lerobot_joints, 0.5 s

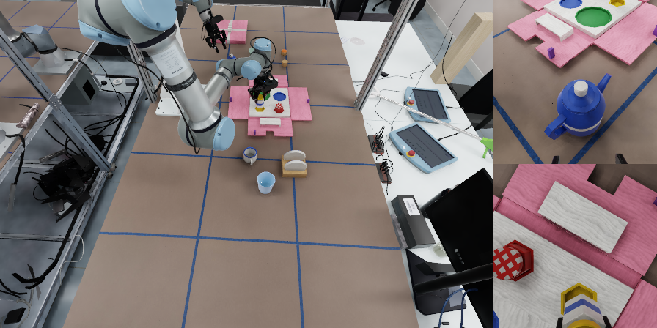R joints 30 -47 92 -93 109 127, 427 -71 83, 0 0 -100, -86 -52 0, 41. L joints 15 -61 -123 -156 -50 -45, 180 351 110, 42 -40 -82, -69 -72 0, 59. Camera 401 -1120 1004, -2 56 -83, 100 4 0
{"right_j1.pos": 29.7, "right_j2.pos": -47.5, "right_j3.pos": 92.0, "right_j4.pos": -93.4, "right_j5.pos": 109.2, "right_j6.pos": 126.8, "right_grip.pos": 47, "left_j1.pos": 14.6, "left_j2.pos": -60.7, "left_j3.pos": -122.6, "left_j4.pos": -155.6, "left_j5.pos": -49.7, "left_j6.pos": -45.4, "left_grip.pos": 67}

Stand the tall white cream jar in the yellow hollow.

{"right_j1.pos": 29.6, "right_j2.pos": -47.6, "right_j3.pos": 90.6, "right_j4.pos": -92.0, "right_j5.pos": 109.1, "right_j6.pos": 126.9, "right_grip.pos": 1, "left_j1.pos": 14.6, "left_j2.pos": -60.7, "left_j3.pos": -122.6, "left_j4.pos": -155.6, "left_j5.pos": -49.7, "left_j6.pos": -45.4, "left_grip.pos": 66}
